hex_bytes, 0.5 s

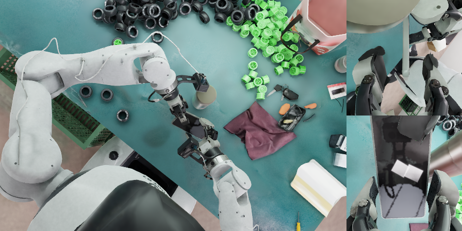R 77 1056 19, -45 45 77, 64 -44 63, 76. L 34 1015 53, 37 73 -57, 23 -67 -70, 51. Camera 1212, 0 100 5, 100 0 0

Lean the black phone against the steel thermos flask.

805804800800800800A1C8037FD7FD8047E9801FFF
